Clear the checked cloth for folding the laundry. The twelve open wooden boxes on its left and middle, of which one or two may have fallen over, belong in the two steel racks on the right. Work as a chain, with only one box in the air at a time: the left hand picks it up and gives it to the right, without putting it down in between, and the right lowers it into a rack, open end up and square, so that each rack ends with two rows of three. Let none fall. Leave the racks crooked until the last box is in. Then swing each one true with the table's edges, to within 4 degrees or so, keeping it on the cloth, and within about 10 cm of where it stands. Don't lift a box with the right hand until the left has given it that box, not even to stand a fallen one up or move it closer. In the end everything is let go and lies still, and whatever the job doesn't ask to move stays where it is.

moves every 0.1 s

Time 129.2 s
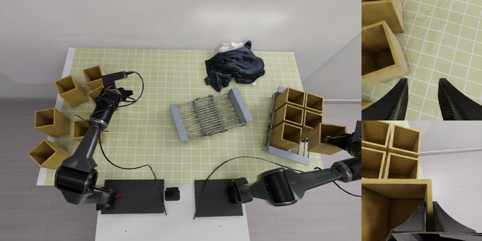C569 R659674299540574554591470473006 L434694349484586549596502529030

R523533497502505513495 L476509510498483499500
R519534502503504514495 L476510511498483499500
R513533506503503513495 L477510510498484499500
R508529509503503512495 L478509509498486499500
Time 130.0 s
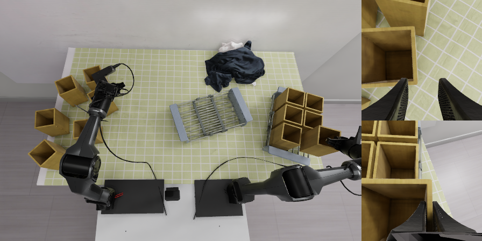C569 R666690301527580554594491467006 L425700354476588542585498553030

R499513507501500505495 L490509505499496501500
R499513507501500505495 L490508506499497501500
R498513506501500505495 L491508506499497501500
R498513506501500505495 L492507507500497501500
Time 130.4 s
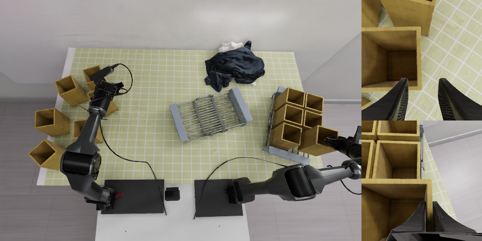C569 R667693302524581554594494467006 L423702354475588540583498555030

R498513506501500505495 L492506507500497501500
R498512506501500504495 L493505507
R498509505501500503495 L494502506
R498506504 L495501504
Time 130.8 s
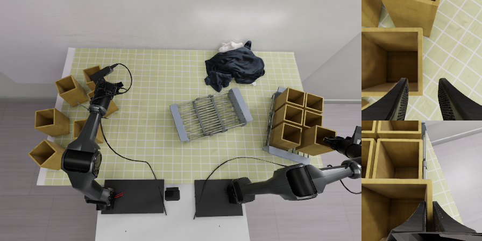C569 R666695302522581554594497467006 L422704355475589539582498557030

R498504503 L496499504
R498504503 L496499503
R498504503 L496499503
R499503502 L495500503
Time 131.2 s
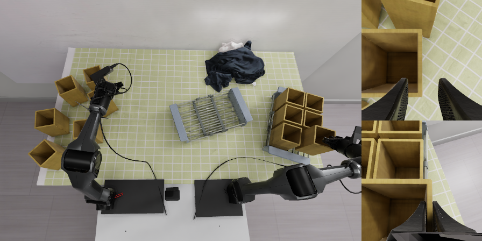C569 R666696303521581554594497467006 L422704356474588539582498557030

R500502502 L496500502
L498500501
hold
hold
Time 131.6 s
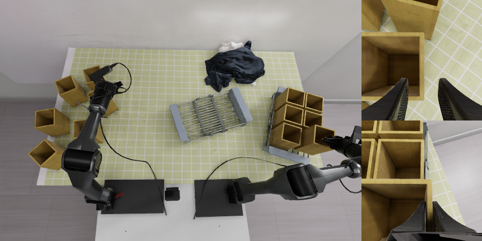C569 R666696303521581555594498467006 L421704356473588539582499557030

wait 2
R496502501 L497509504
R493504502500500502495 L493517508501499500500
R491506503 L491525512
R491505503499499501495 L490530512
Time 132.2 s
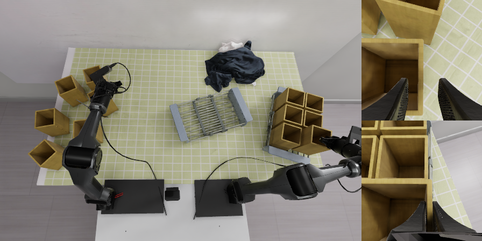C569 R664700304518582554594501467006 L419709359473587541582498558030

R493504502 L491528510
R495504501 L493524508
R497509500 L495517504
R497514500 L497512502
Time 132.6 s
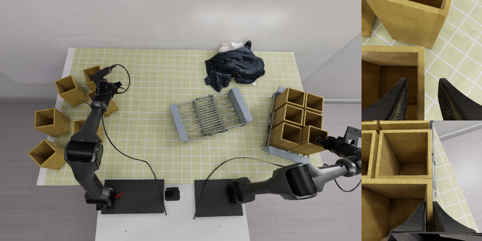C569 R663703304518582554594501466006 L417715363473587541581498558030

R498516501 L498508499
R498516501 L499506498
R499512501 L499504497
R499511500 L499504497
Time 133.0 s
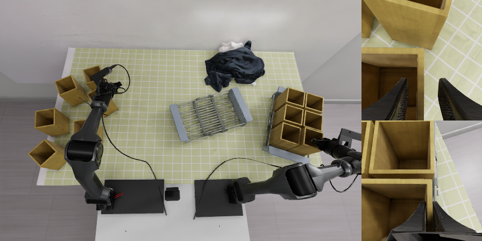C569 R663709304519582554594501466006 L417716363473587541581498558030

R499509500 L499504497
R499508501 L499504497
R500508501 L499503498
R500507500 L500502498
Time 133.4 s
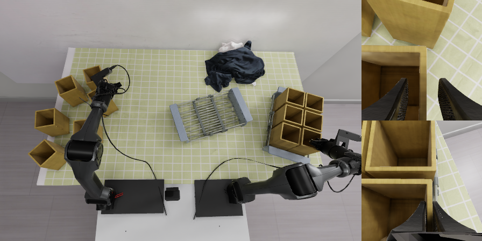C569 R662712304519582554594500467006 L417717362473588540581498558030

R500507500
R499507500
R499505500
R499503500
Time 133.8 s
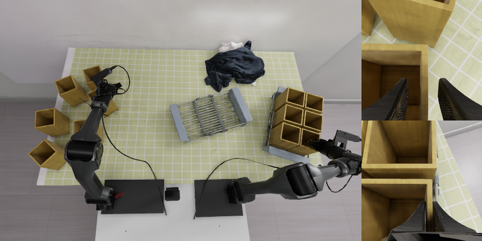C569 R662713304519582554594500467006 L417717362473588540581499558030

hold
hold
hold
R499501500500499500525 L500500500500500500471
R499501500500499500525 L500500500500500500471
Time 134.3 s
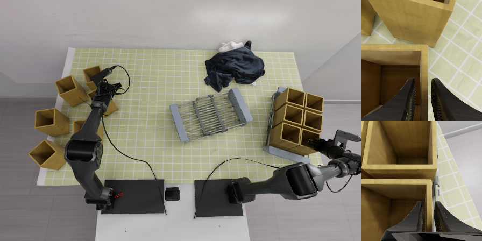C569 R662713305519582555594500467021 L417717362473588540581499558011

R499501499500500501517 L500500500500500500485
R499502499 L500500500500500500495
R499502498 L500500500500500500495
R499501499 L500500500500500500495
R499501499
R497494494 L500491500
R496487489 L500481500
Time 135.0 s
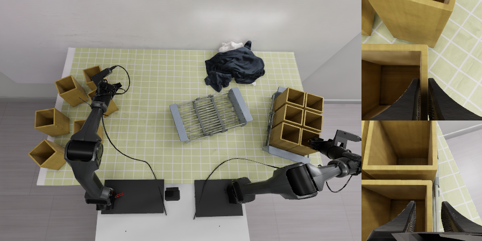C569 R662713304519582555594501467030 L417717362473588539581499558006

R493473484499499499500 L504470498500504501495
R490460480499498498500 L510459496501507502495
R486458495500494496500 L517460494503512503495
R482463512500491494500 L521464492503514504495
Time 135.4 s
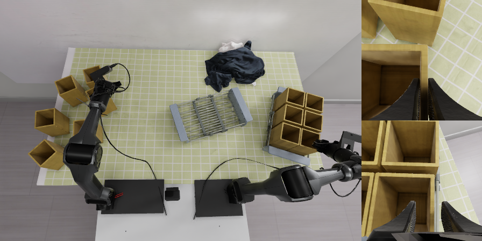C569 R659703301517581555596499471030 L419709361474588541585501553006

R480468524501489493500 L525470492503516504495
R486478519500492495500 L518481493502511503495
R486481521501492495500 L518485493501511503495
R484481526501490494500 L520485492502513503495
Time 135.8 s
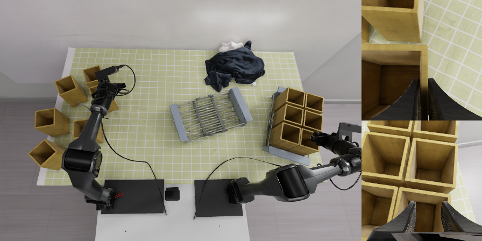C569 R654697308515580558598495481030 L424704358477587544591504541006

R481479532501488493500 L523483491502516504495
R486482524501491494500 L518484495503512502495
R485483523501491494500 L519484496504512502495
R482483526501490494500 L522484495504513502495
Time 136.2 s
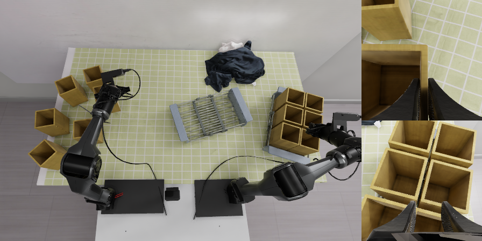C569 R648693317513579560599491492030 L430702356480586547596507529006

R478480532501487493500 L525484493504516503495
R484483523501490494500 L520485496504512502495
R483484522501490494500 L520485496504512502495
R479484524502489494500 L521485495504514503495
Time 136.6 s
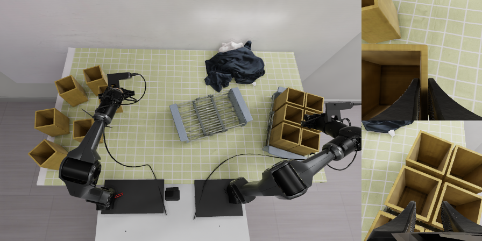C569 R643689325509578562599487502030 L435701354483585549598509518006

R475482529502487493500 L525484493504516503495
R481485521502490494500 L520485495504512502495
R479484521502490494500 L520485495504512502495
R476484522502489493500 L522486494504514502495
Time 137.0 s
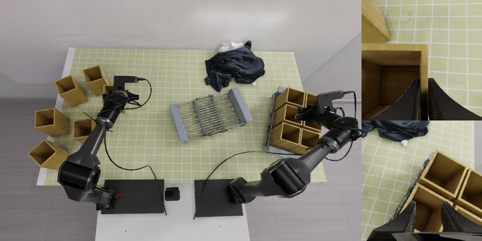C569 R635686334504576565597481515030 L441699351488585552599513502006

R471482527503486493500 L525485493504516503495
R479485519503490494500 L520486495504512502495
R478485517503490494500 L520486495504512502495
R473485519503489494500 L522486494504514502495
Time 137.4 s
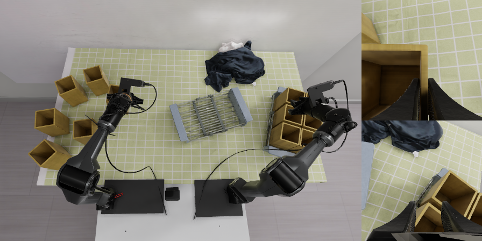C569 R627683341499575566593477527030 L446698349492584553598516489006

R467482523503487493500 L526485492504516503495
R475484517503490494500 L520486495504512501495
R475484514503490494500 L521486494505512501495
R471485514503489494500 L522486493505514502495
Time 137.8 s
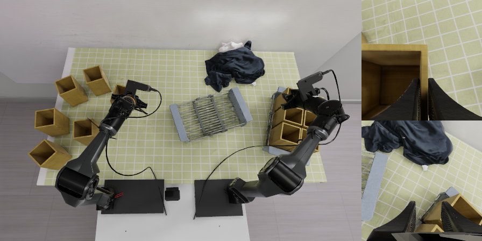C569 R619680346495574568589473537030 L451697347496584554596519478006

R465484516504487493500 L526486491505516502495
R473486512503490495500 L520486494505512501495
R473486510503490495500 L521486494505512501495
R469485510504489495500 L523486493505514502495
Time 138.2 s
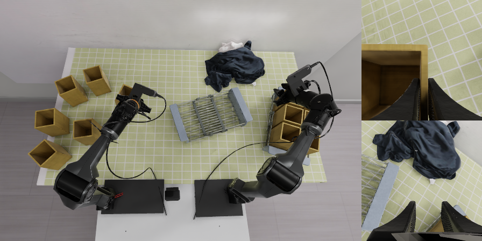C569 R608677352488572568582468548030 L458696344501583556591523464006

R462485511504487494500 L526486491505516502495
R471487507503490495500 L520486494504512501495
R470487506503490495500 L521486493504512501495
R467487504503489495500 L523486492505514501495
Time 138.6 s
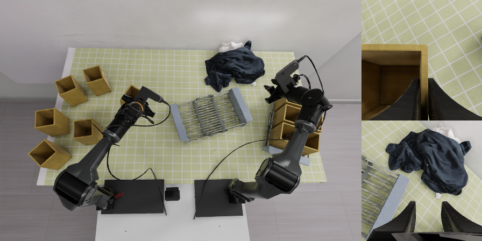C569 R597675354482571568574464557030 L464696342506583556584526453006

R460487505504487495500 L526485490505516502495
R471488503504491496500 L520486493505512500495
R470489500503490496500 L520486492505512500495
R466489499503489496500 L523486491505514501495
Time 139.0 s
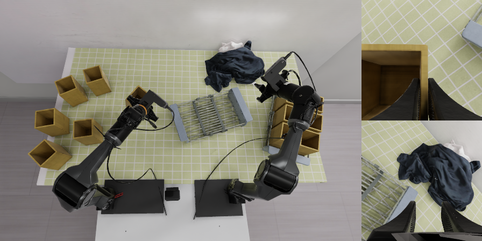C569 R586673356476570567565461565030 L469695339511583555576529442006

R459489499504487496500 L527486489505516502495
R470491498503491496500 L521486493505512500495
R471492496503491497500 L521486492505512500495
R467494494503490497500 L523485491506514500495
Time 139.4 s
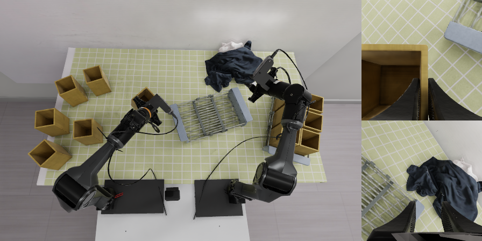C569 R574671355470569565556457571030 L475695336515582555567532433006

R460494492503487496500 L526485488506516501495
R471495494502491497500 L520486492505512500495
R472495492502491497500 L521486492505512500495
R469497488502490497500 L523486490505514500495
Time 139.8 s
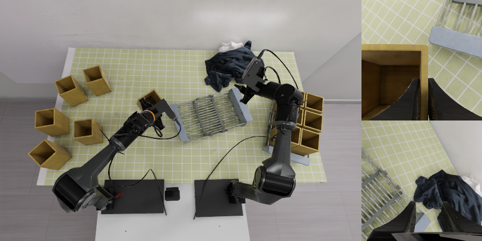C569 R563670353464569562546455577030 L481694333520582553556535425006

R461497485502487497500 L527486488506516500495
R472497489502491498500 L521485492505512499495
R473498487502491498500 L522485492505512499495
R470499484502489498500 L524485490505513500495
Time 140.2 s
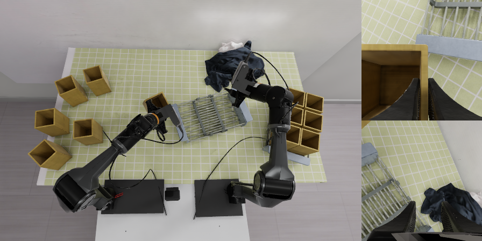C569 R552670349457569558535454581030 L487694330524582551544538419006

R463499481502487498500 L528484488506516500495
R473498486502491498500 L522484492505512499495
R474498484502491499500 L522485492505512499495
R471499480502489499500 L524486491505513499495
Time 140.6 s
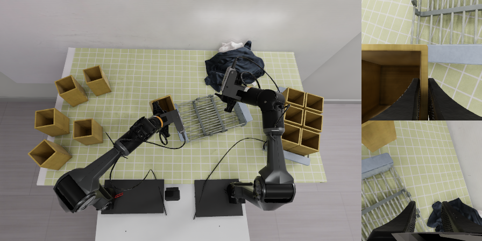C569 R542670343451569553524453585030 L492693327529582549532541414006

R466501477502487498500 L528486488506516500495
R475499483502491499500 L523487492505512499495
R476501483502491499500 L523486492505512499495
R476502482502491499500 L523486492505512499495
